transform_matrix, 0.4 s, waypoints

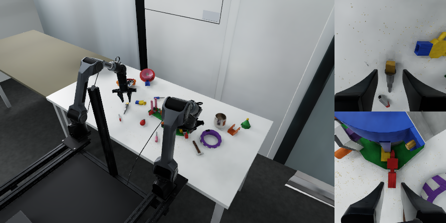R 341 -197 62, 18 21 -96, 76 -65 0, 26. L 368 306 43, -11 -20 -97, 49 -86 12, 42. Camera -458 -636 948, 63 45 -63, 59 -81 1
right matrix: 0.628 0.758 0.179 0.341 0.728 -0.653 0.208 -0.197 0.275 0.000 -0.962 0.062; gripper: 0.026
left matrix: 0.863 0.494 -0.109 0.368 0.467 -0.861 -0.203 0.306 -0.194 0.124 -0.973 0.043; gripper: 0.042

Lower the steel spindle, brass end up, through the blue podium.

right matrix: 0.628 0.758 0.179 0.341 0.728 -0.653 0.208 -0.197 0.275 0.000 -0.961 0.062
left matrix: 0.866 0.493 -0.088 0.370 0.469 -0.860 -0.200 0.302 -0.174 0.132 -0.976 0.019
